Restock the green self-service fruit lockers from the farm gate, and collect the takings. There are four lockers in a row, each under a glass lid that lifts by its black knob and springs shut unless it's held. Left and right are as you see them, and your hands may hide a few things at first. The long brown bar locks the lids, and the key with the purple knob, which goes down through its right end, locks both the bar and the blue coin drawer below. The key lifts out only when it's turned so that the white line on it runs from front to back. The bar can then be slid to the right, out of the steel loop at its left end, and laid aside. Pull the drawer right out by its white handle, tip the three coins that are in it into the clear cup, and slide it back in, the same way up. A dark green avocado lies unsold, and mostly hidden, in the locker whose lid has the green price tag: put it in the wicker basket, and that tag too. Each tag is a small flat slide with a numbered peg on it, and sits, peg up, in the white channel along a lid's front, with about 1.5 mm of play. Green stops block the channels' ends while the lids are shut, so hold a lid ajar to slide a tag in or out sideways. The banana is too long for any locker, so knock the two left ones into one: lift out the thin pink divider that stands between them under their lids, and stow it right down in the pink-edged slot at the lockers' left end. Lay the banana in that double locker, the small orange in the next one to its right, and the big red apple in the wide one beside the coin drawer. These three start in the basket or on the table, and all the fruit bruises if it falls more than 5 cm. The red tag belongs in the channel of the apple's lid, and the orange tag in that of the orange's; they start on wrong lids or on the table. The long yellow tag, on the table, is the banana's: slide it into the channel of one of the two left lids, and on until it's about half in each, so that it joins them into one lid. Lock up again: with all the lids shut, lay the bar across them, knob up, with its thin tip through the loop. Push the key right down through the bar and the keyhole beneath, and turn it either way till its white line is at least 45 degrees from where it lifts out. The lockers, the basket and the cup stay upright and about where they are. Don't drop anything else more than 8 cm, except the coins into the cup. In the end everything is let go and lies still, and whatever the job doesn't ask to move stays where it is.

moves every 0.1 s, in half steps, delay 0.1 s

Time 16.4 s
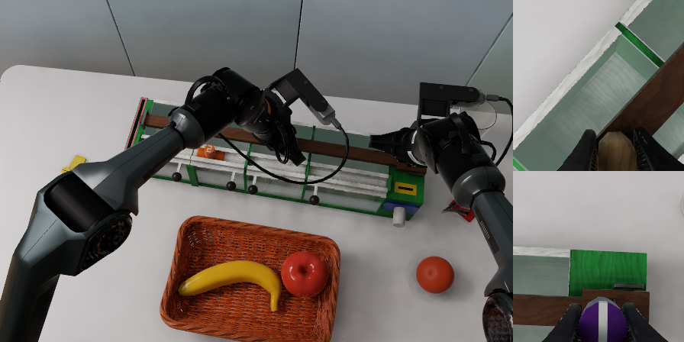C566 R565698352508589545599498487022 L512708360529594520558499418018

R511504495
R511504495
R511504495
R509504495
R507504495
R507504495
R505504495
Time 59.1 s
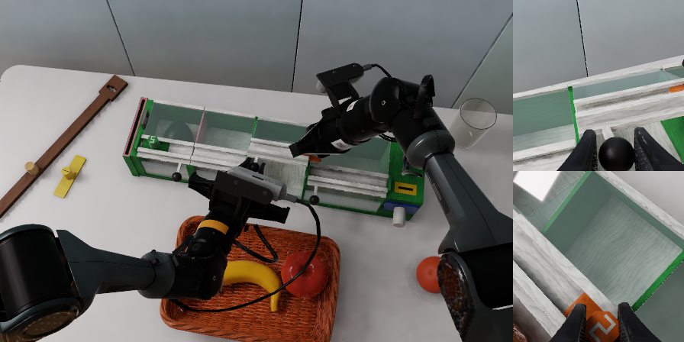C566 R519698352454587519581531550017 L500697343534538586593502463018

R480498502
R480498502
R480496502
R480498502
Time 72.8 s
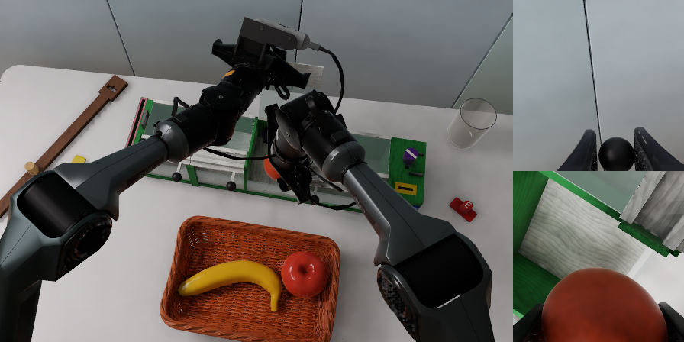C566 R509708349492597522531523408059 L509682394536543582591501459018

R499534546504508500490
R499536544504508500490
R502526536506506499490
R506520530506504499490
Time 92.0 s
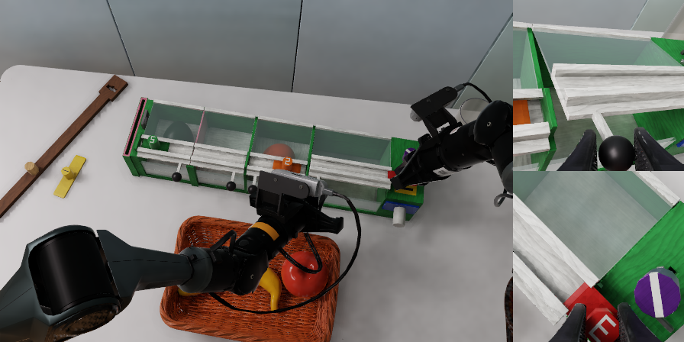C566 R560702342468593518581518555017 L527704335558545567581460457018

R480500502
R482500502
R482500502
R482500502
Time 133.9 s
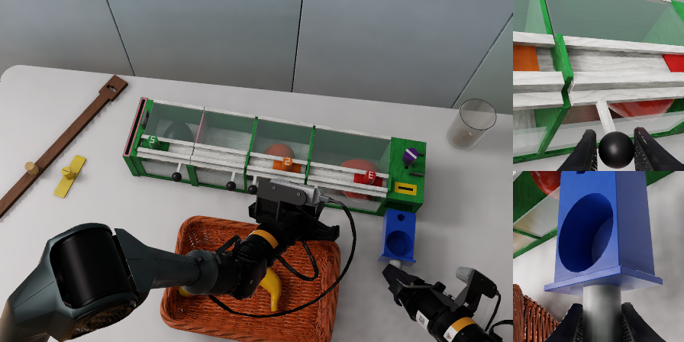C566 R556721305458554573569571487020 L527713333558550564581458460018

R500500504
R501500506
R503500512
R506500513
R506500513498500500490
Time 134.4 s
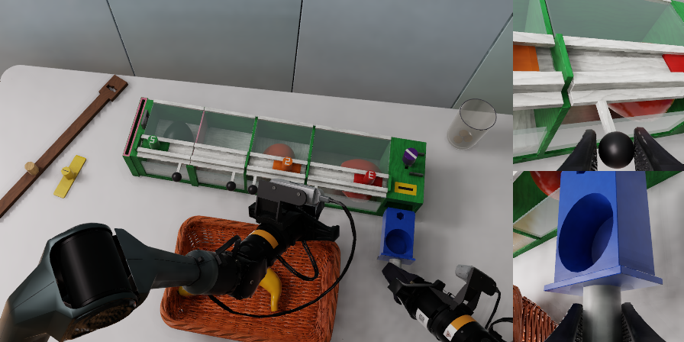C566 R557721306458554573569571488020 L527713333558550564581458460018

R504500514
R502498516
R502496516
R504494518
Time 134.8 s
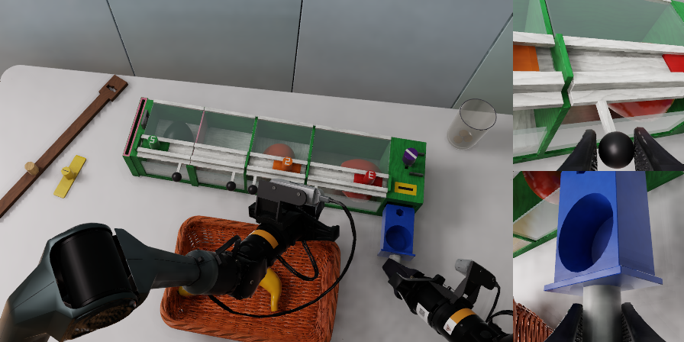C566 R557722307457555572570571487020 L527713333558550564581458460018

R506494519
R509492523
R509490527
R500500500500500500490
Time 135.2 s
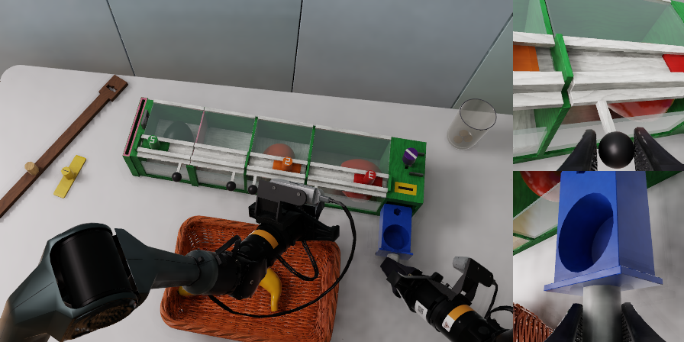C566 R556723308456557570569571486020 L527713334558550564581458459018

R500500500
hold
R502498502
R502496502
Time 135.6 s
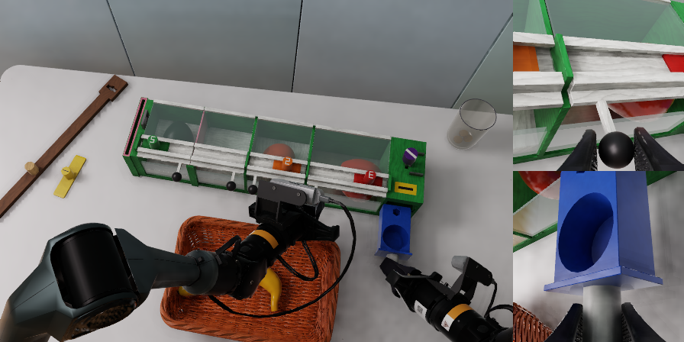C566 R556723308456557570570570487020 L527713334558550564581458459018

R500496502
R500496502
R501496506
R501494508
R503494512
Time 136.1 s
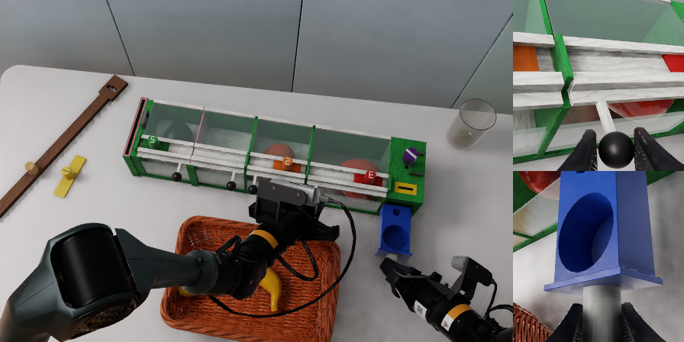C566 R556723308456557570570570486020 L527713334558550564581458459018

R504494518
R504494520
R509494525
R500500500500500500490
hold
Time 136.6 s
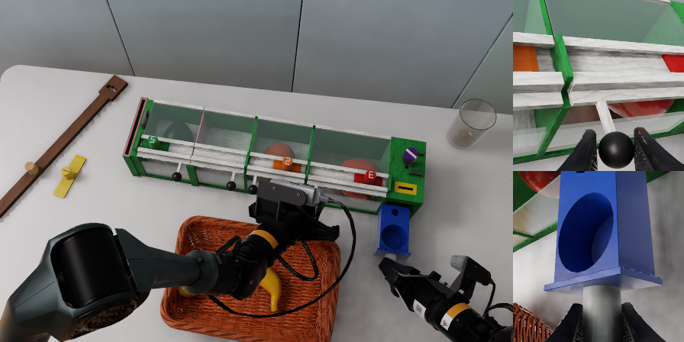C566 R556723308456557569569571486020 L527713334558550564581458459018

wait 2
R500496498
R502494496
R503492490504502500490
R505490487506502499490
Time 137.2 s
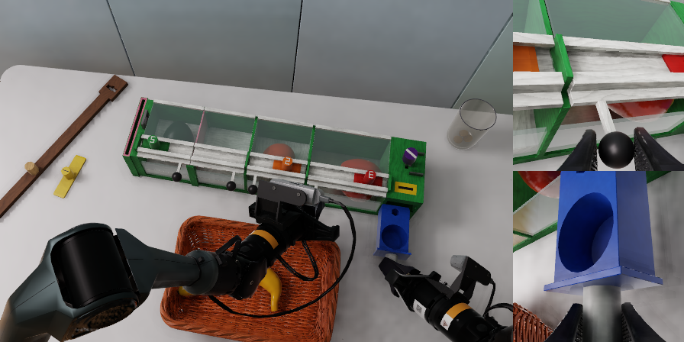C566 R556723308456557569569571486020 L527713334558550564581458459018

R504486485508502499490
R502490486
R500492486
R498492486504500500490
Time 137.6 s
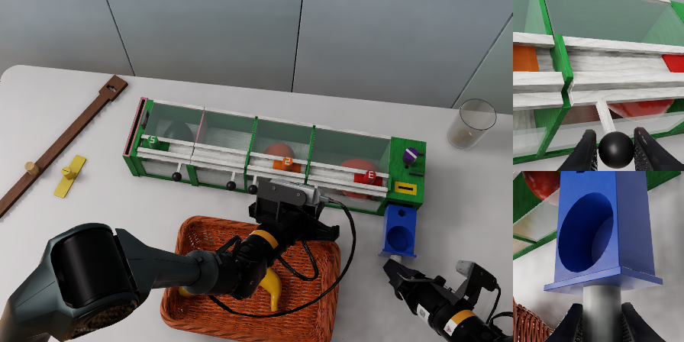C566 R557722307458554573569571487020 L527713334558550564581458459018

R497494488
R495496491
R495500493
R497502492
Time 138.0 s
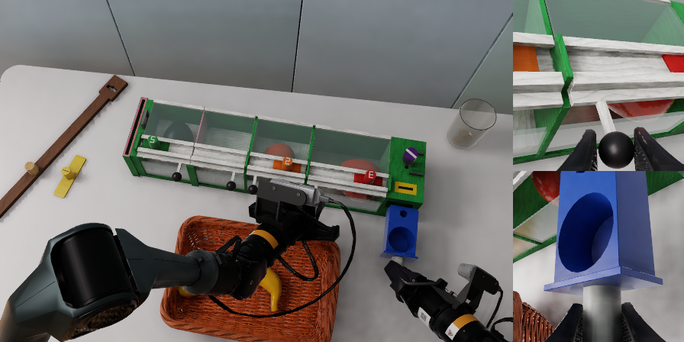C566 R557720306458552574570571489020 L527713334558550564581458459018

R497504492
R497504492
R495502495
R495502495
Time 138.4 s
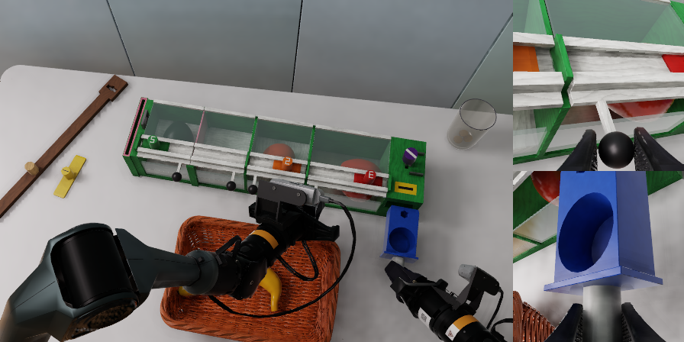C566 R557720306458553574569571489020 L527713334558550564581458459018

R498502496
R498502496
hold
hold
hold
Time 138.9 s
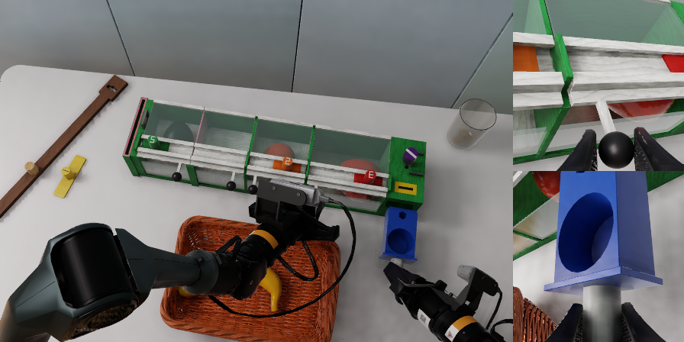C566 R557720305458553574569571489020 L527713334558550564581458459018

hold
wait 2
R500500504498498500490
R501500506
R501500512498498498490
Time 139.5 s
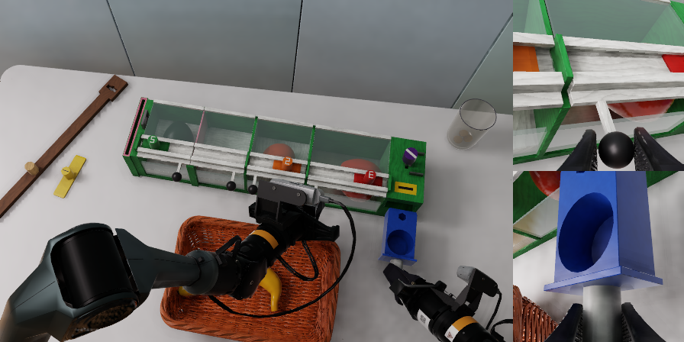C566 R556721304457554572568572487020 L527713334558550564581458459018

R504496520500498498490
R505494522
R507494523
R505494524
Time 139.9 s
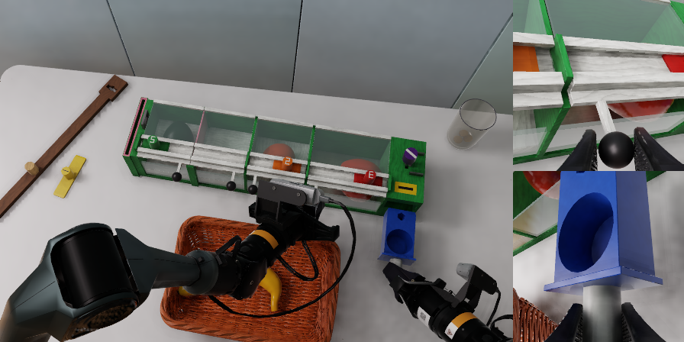C566 R557722306457555571568572485020 L527713334558550564581458459018

R505494526
R505494528
R507494527
R507494525
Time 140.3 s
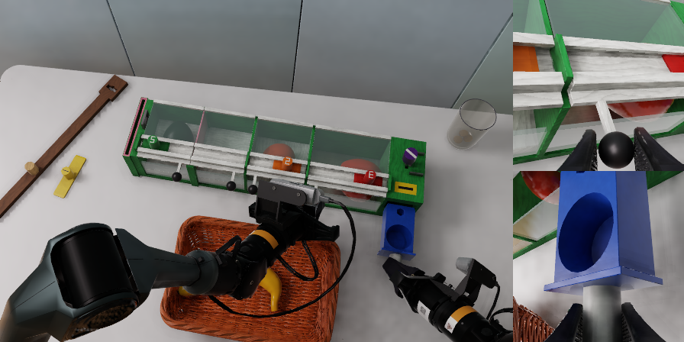C566 R557722308456556571568572486020 L527713334558550564581458459018

R507494529
R510492533
R500500500500500500490
R500500500
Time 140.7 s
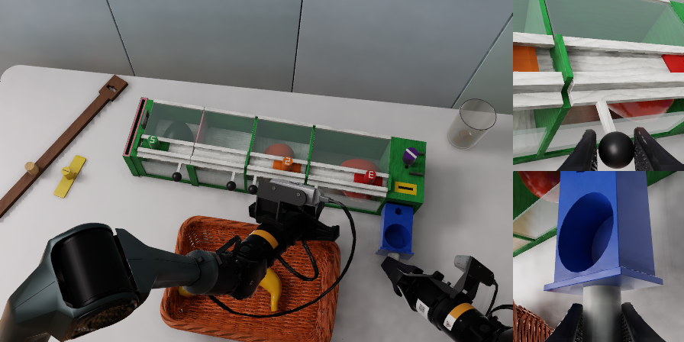C566 R556722308456557569568572485020 L527713334558550564581458459018

hold
R500498504
R501498506
R501498510
R504498514
R506498519
R507498521
R500500500500500500490
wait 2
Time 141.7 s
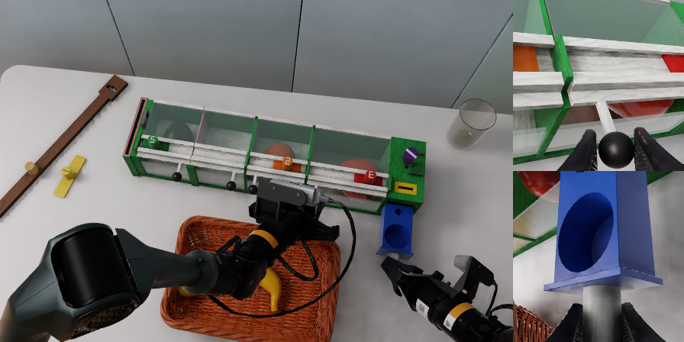C566 R556722308455557569567572484020 L527713334558550564581458459018

hold
R502498498
R501498494
R501496490506500497490
R503494488508500497490
R502492486508500497490
R503494488506502497490
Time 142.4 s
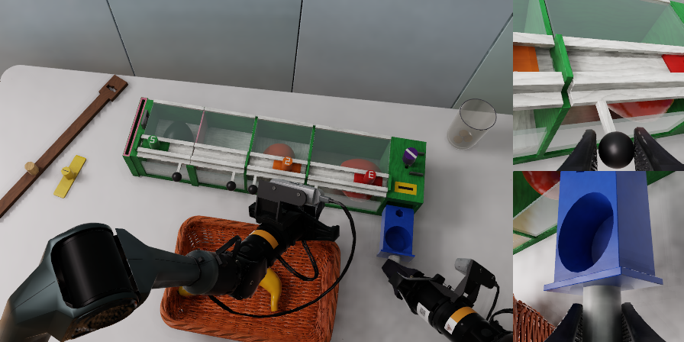C566 R557722307456556570569571487020 L527713334558550564581458459018

R501494490506500497490
R499494494
R502496498
hold
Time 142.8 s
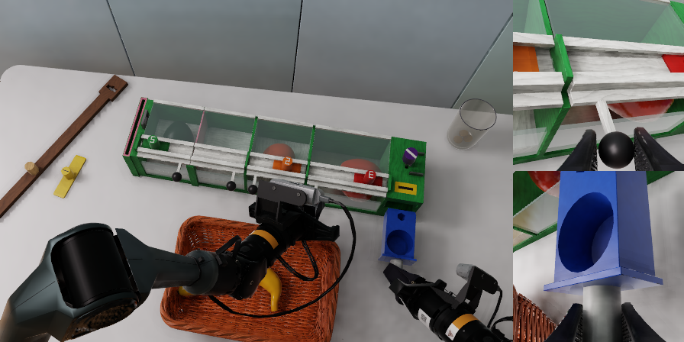C566 R557721305457555572571570489020 L527713334558550564581458459018

hold
hold
hold
hold
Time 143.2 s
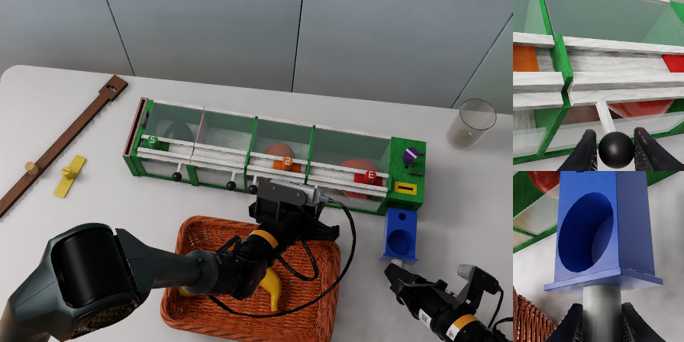C566 R557721305457555572570570489020 L527713334558550564581458459018

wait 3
R498500502
R499502506498500502490
R499502512
R502504516
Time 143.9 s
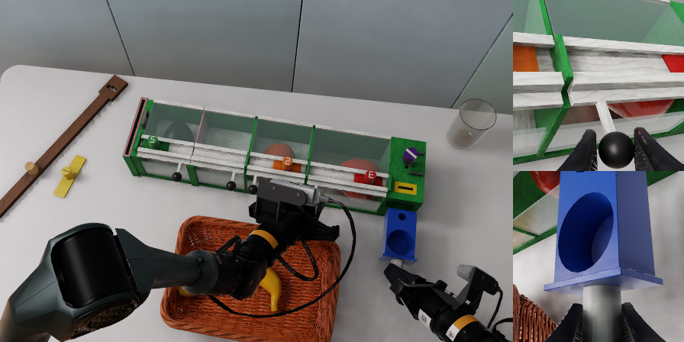C566 R557721305457554572570571488020 L527713334558550564581458459018

R502504516
R506502519
R509502521
R509502521
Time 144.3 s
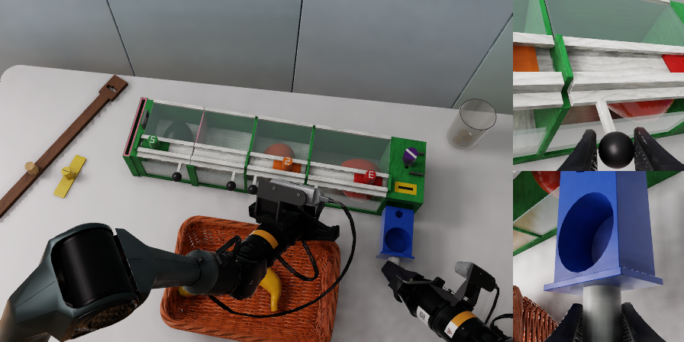C566 R556721307455554571569572489020 L527713334558550564581458459018

R509502523
R509502525
R511502523
R513500527
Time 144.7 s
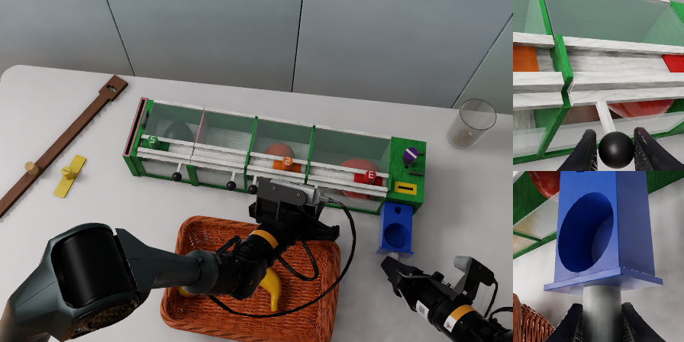C566 R556722308455554571568572489020 L527713334558550564581458459018

R500500500500500500490
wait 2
R502500504
R503498508
R503498510
R504500514
R506498519
R507498521
R500500500
R500500500500500500490
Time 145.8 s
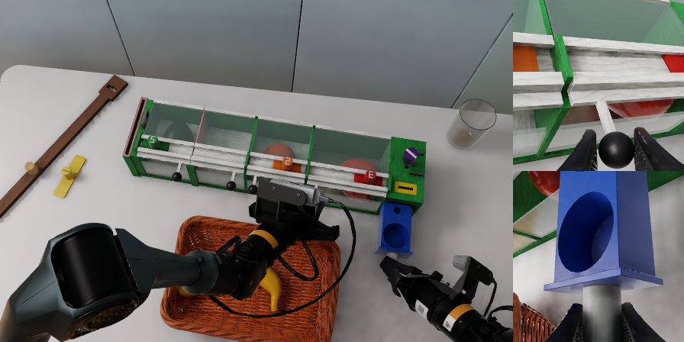C566 R556722308454555570568572488020 L527713334558550564581458459018

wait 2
R502500498
R504500496
R505498489500502498490
R506498485
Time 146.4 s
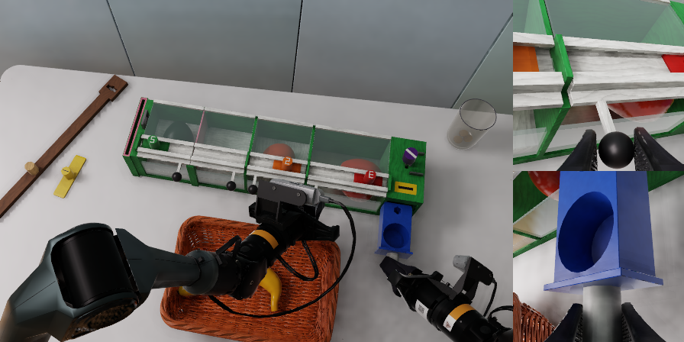C566 R556722308455555570568572488020 L527713334558550564581458459018

R506498483502502496490
R504496485
R503494490504502496490
R503494494
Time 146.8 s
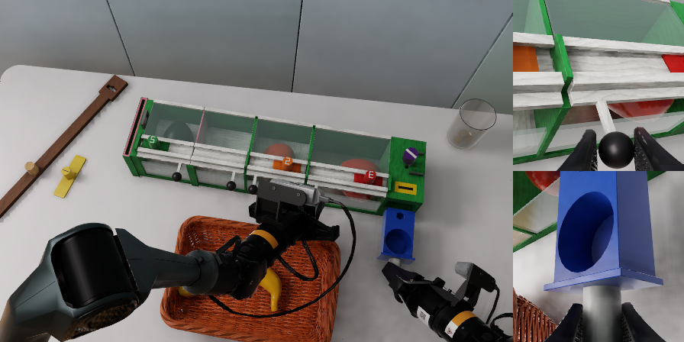C566 R556722305456555570569571487020 L527713334558550564581458459018

R504494498
R506494501
R506494503
R506494503
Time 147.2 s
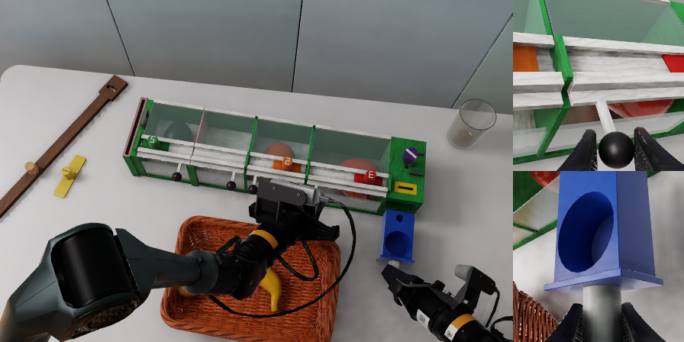C566 R556722305456555571569571488020 L527713334558550564581458459018

R504496504
R504498502
hold
hold
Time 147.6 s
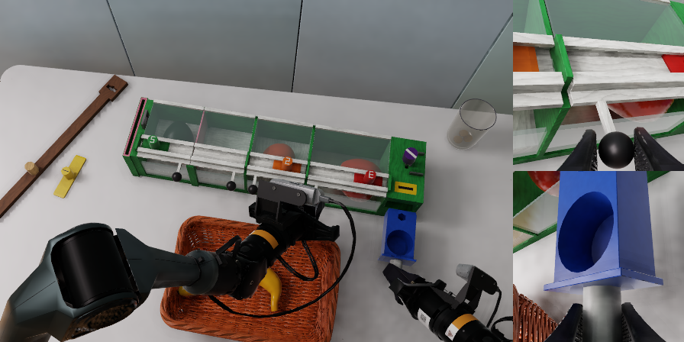C566 R557721305457555571570571488020 L527713334558550564581458459018

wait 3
R498500502
R498500504500498502490
R497498510
R498498514498496502490
R495498513
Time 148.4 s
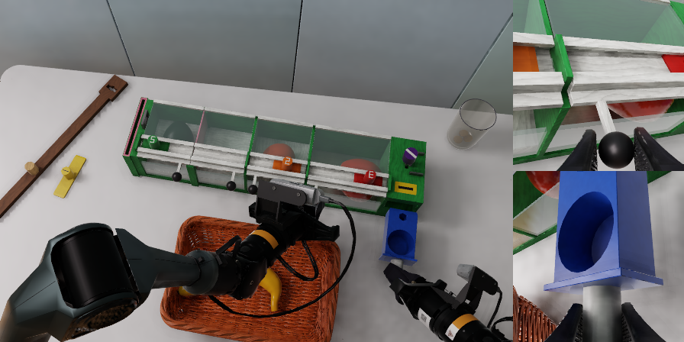C566 R557721305457555572569571487020 L527713334558550564581458459018

R498500516
R498502516
R500502516
R500502518
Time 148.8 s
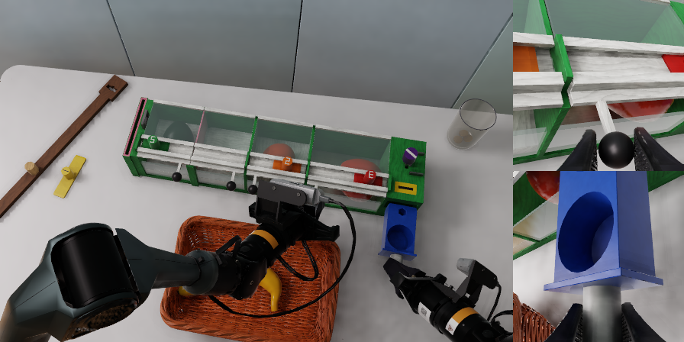C566 R557721308456555571569572487020 L527713334558550564581458459018

R502502518
R500502518
R502502520
R502502520
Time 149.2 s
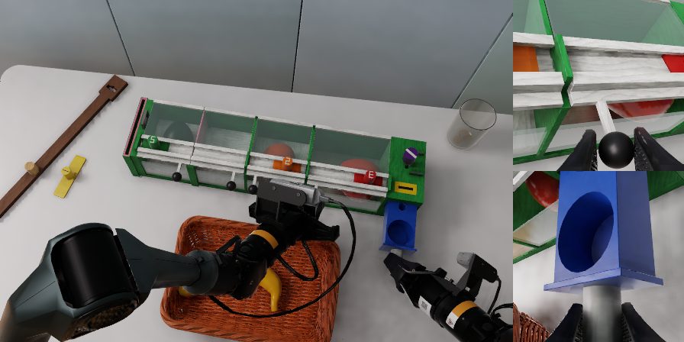C566 R557721310456555571569572487020 L527713334558550564581458459018

R502502520
R502502520
R501502522
R503502522
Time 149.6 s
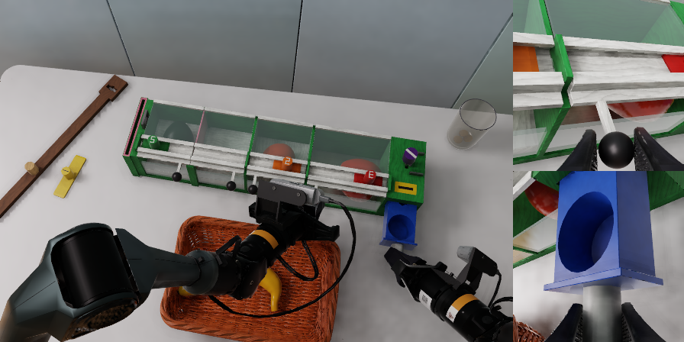C566 R558721313456555571569571487020 L527713334558550564581458459018

R503500522
R503502522
R503502522
R503502522
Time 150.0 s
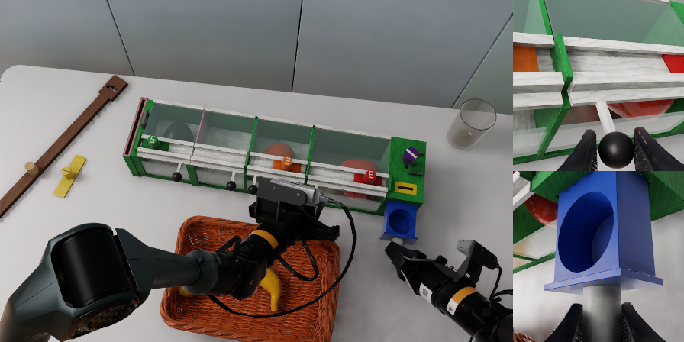C566 R558721315456555571569571487020 L527713334558550564581458459018

R503502524
R503502524
R503502524
R503502524
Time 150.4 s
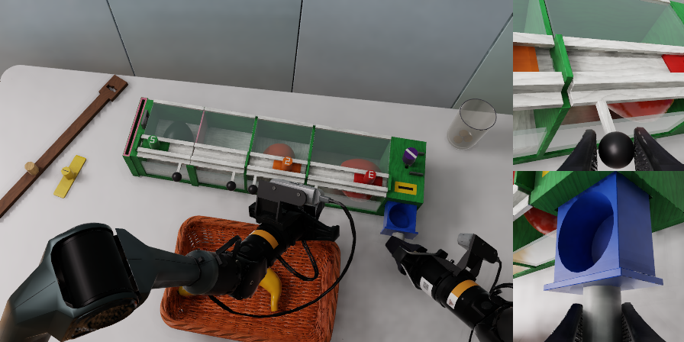C566 R559721317456555571569571487020 L527713334558550564581458459018

R503502522
R503502524
R503502524
R503502524
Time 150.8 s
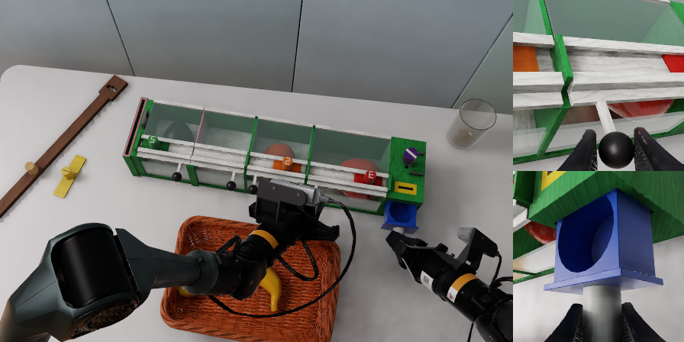C566 R559721320456555571569571487020 L527713334558550564581458459018

R503502524
R503502526
R503502524
R503502524
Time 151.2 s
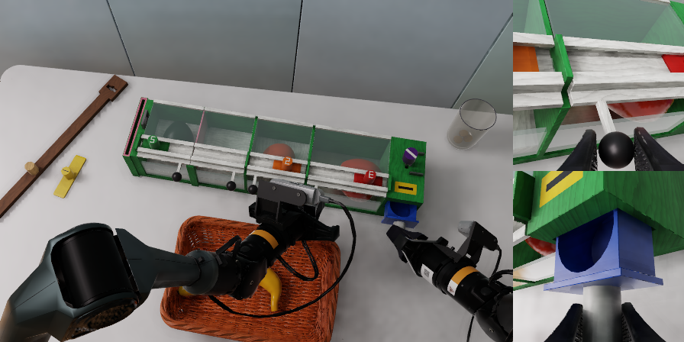C566 R560721323456555571569571488020 L527713334558550564581458459018

R503502524
R503502524
R503502524
R503502526
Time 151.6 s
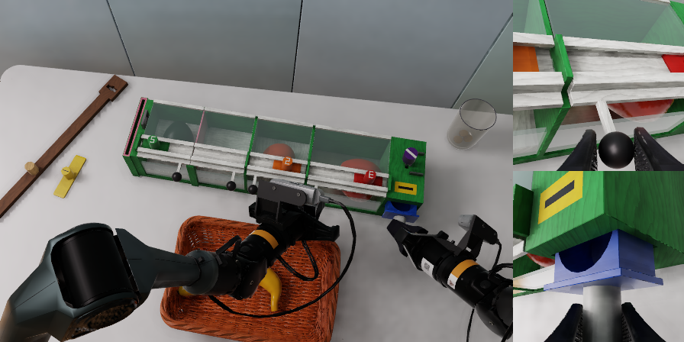C566 R560721325456555571569571487020 L527713334558550564581458459018

R502502520
R502502518
R502502518
R502502518
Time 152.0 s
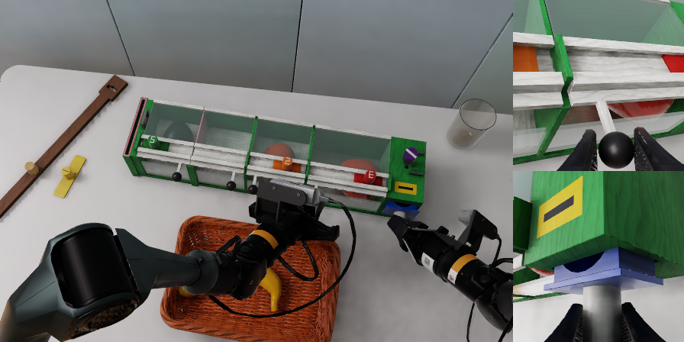C566 R561721327456555570569571487020 L527713334558550564581458459018

R502502518
R502502514
R501502510
R501502508
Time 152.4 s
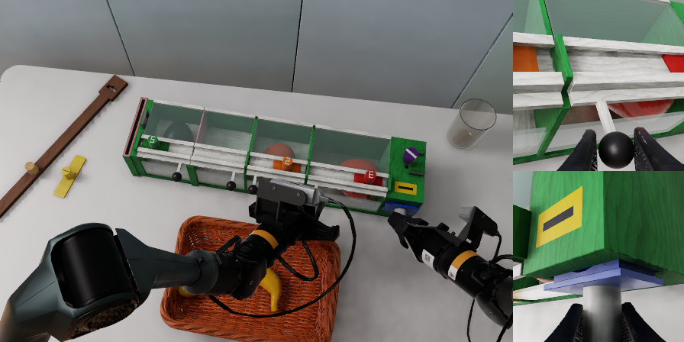C566 R561721328456555570569571487020 L527713334558550564581458459018

R501502508
R501502510
R501502508
R500502504
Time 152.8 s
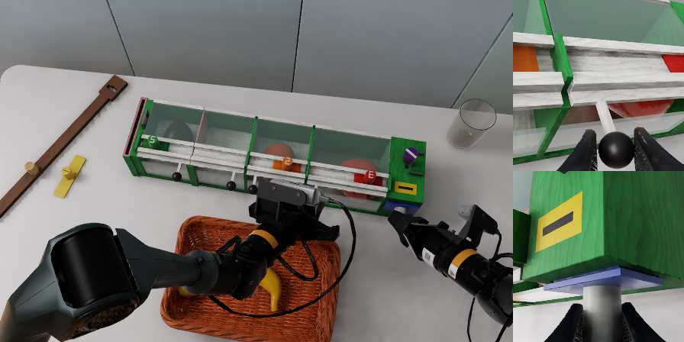C566 R561721329456555570569571488020 L527713334558550564581458459018

hold
hold
R500502500500500500520 L500500502498500500519
R500500500502500500520 L500500502498500500519
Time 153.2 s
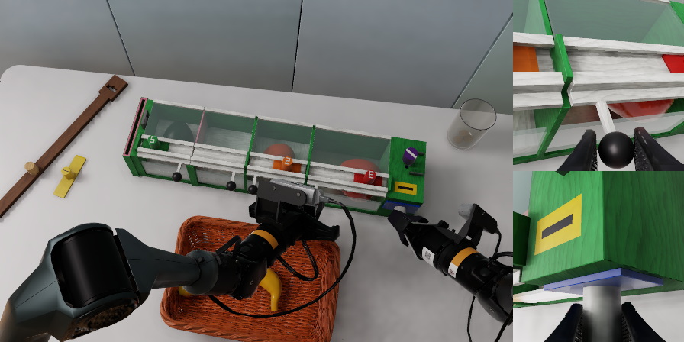C566 R561721329455555570569571488025 L527713334559549565581458459023

R500500500500500500513 L498504500498500502512
R498504496 L492512499
R500504496 L490512499
R500504496 L492510499
R500504496 L492510497
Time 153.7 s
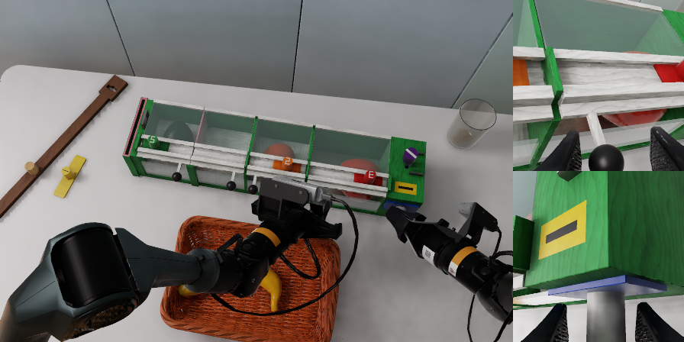C566 R561720330455555571569571489038 L528712335559548565580457458035

R506494485 L486498488
R515484476 L479486478
R522452463 L457464477495504509500
R525422457 L441448479493508513500
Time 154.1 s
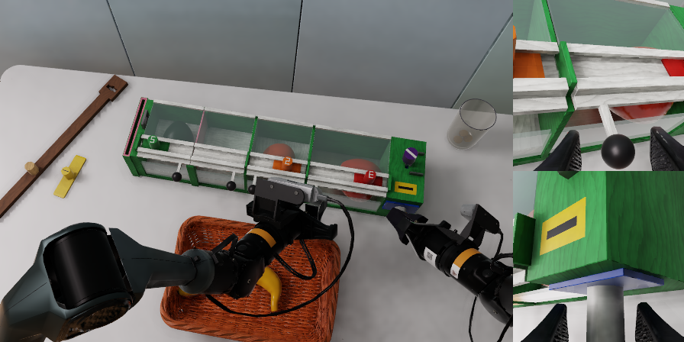C566 R562718328455555571569571489038 L524710333558551564582459460035

R508416467 L429452494490512519500
R493424479498502496500 L423464515489514523500
R484434488497502494500 L422476525487518526500
R467452496501502492500 L423480529487520524500
